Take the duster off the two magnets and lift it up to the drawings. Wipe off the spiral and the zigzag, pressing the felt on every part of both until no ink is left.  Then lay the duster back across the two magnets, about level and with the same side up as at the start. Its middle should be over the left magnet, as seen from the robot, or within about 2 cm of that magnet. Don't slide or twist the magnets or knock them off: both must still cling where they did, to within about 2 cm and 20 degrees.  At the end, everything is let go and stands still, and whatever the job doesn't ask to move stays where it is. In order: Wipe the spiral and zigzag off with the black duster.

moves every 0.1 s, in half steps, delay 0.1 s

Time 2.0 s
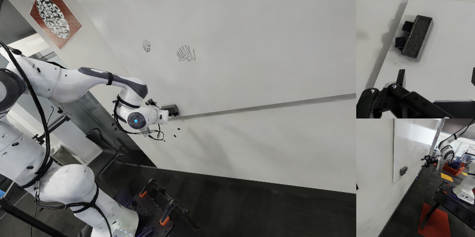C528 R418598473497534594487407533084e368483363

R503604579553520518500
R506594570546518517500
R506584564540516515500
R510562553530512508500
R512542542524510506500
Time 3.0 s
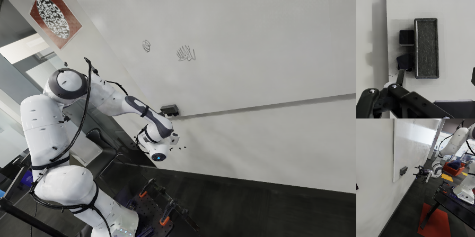C528 R415618486508500600504400500084e380503397

R509492506
R505494507
R507496505
R507498503
R504500501
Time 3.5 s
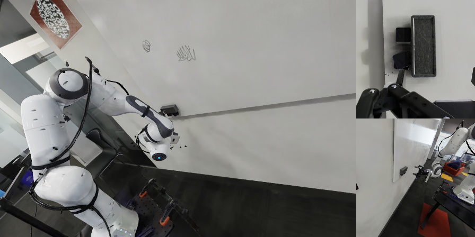C528 R416617487508499600503400498084e381503397

hold
hold
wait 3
R497502515
R495504527
R488508565
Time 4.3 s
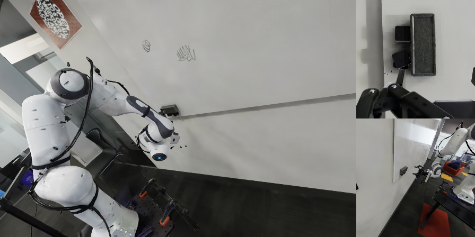C528 R417617488509498600503400498084e381504397

R484516595
R485520609e507532527
R487524611e513534526
R497522588
R510518563
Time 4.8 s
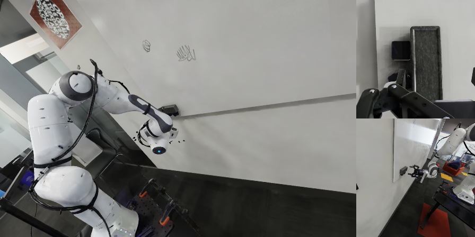C528 R413617504508496600503400496084e381508401

R513516536
R512514522e524510497
R508512511e523504493
R505510505
R502510502
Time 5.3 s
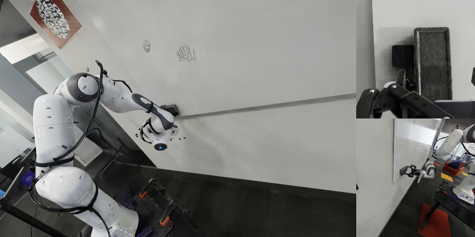C528 R415618510510496599503400495084e384511402

R498510502494496501500
R496508503494496501500
R496506503496496501500
R496502501
hold
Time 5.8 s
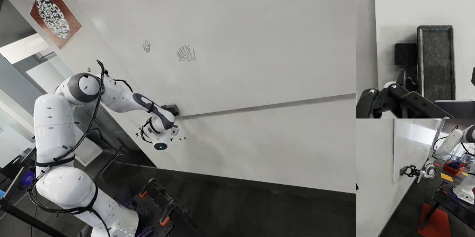C528 R415619510509498600503400497084e385511402

hold
hold
hold
hold
R500498500500500502460
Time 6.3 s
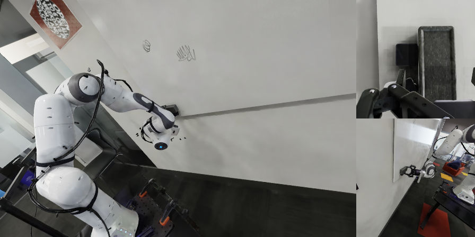C528 R415620510509498600503400498084e385511402

R500498500500500502460
R500498500500500502460
R500498500500500500460
R500498500500500500460
R500498500500500500460
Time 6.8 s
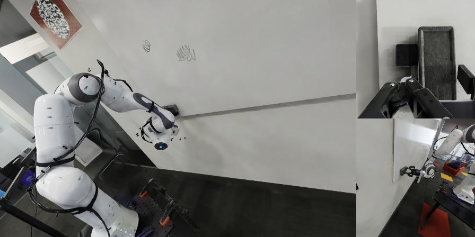C528 R415620510509498600503400498051e385511402

R500498500500500500460
R500498500500500500460
R500498500500500500460
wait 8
R496490493
R493480485
R494444471
R496410458
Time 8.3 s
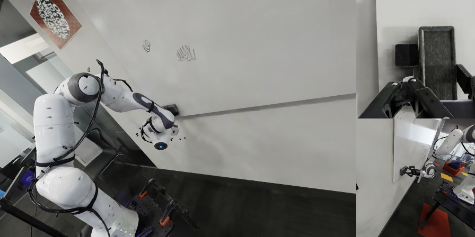C528 R414618510509498600503400497048e385508399

R510372445e474400401
R520348437e466386380
R535330432
R541322431
R540322433
